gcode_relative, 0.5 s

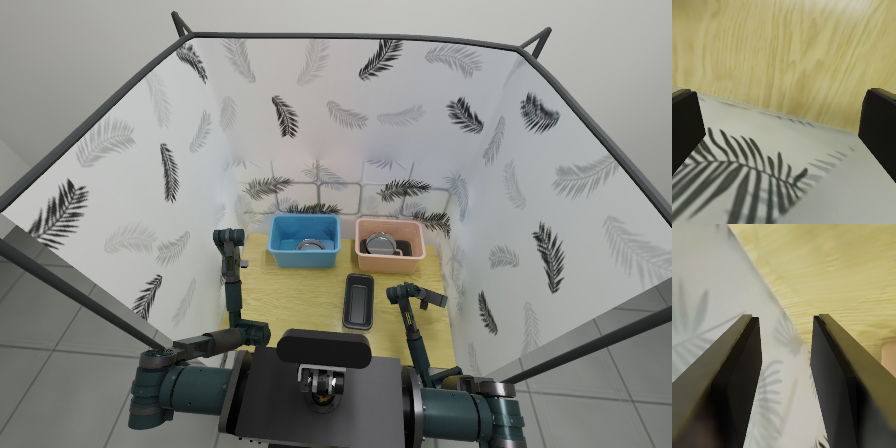R 452 -386 149, 32 -47 -82, 44 84 -31, 22. L 461 408 201, 6 2 -100, -96 -27 -6, 75. Camera -96 -26 1281, 62 4 -78, 8 -100 1

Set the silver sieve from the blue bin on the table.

T1 G91 G1 X0.0 Y0.0 Z0.0 A0.0 B0.0 C0.0 S22.3
T2 G91 G1 X103.8 Y-87.6 Z37.1 A-6.0 B-4.5 C37.8 S57.7
